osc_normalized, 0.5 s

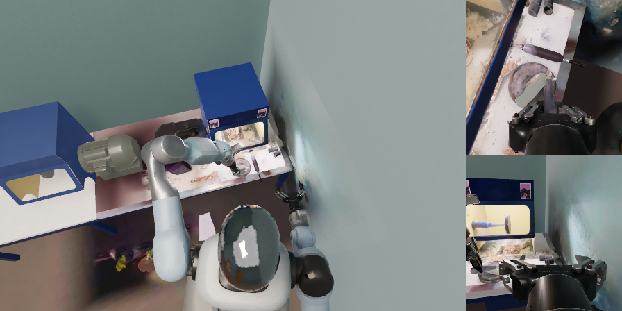R 423 -210 190, 96 15 -24, 16 -99 2, 104. L 505 41 60, 7 -27 -96, -82 -56 10, 23. Camera -44 30 1357, 45 3 -89, 7 -100 0

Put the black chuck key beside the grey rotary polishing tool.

[0.000, 0.000, 0.000, 0.000, 0.000, 0.000, -1.00, 0.000, -0.001, -0.008, -0.040, 0.196, 0.693, 1.00]
